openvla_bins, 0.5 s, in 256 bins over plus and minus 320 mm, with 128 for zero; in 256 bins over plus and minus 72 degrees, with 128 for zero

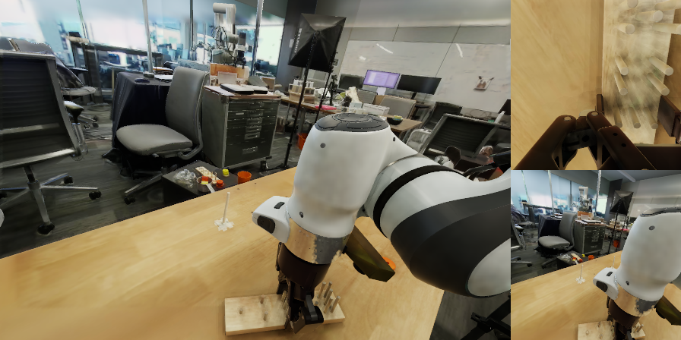R 57 250 378, -13 88 45, 16 47 -87, 54. Camera 399, 12 -89 -45

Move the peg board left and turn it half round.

128 120 131 131 105 116 39
